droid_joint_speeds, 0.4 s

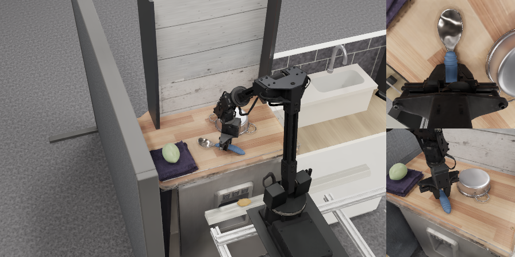R joints 10 9 38 0 42 138, 261 41 21, 1 0 -100, 78 -63 1, 20. Camera -561 416 978, 67 -23 -71, -33 -95 0

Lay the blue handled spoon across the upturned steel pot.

[-0.33, 0.04, -0.55, 0.00, 0.59, -0.31, 0.78]
